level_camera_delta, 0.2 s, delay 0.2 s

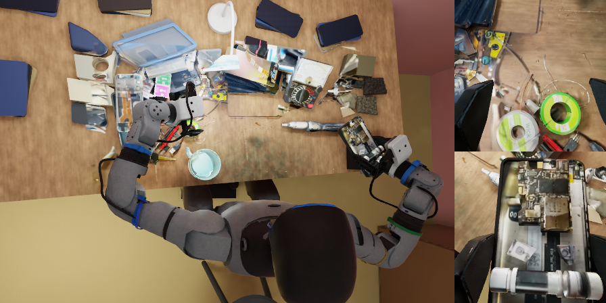R 522 706 41, -41 73 55, 82 2 58, 77. L 67 776 127, 72 69 10, 15 -1 -99, 81. Camera 858, 19 98 4, 98 -19 0

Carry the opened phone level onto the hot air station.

R582501486500532500482 L500500500500500500501
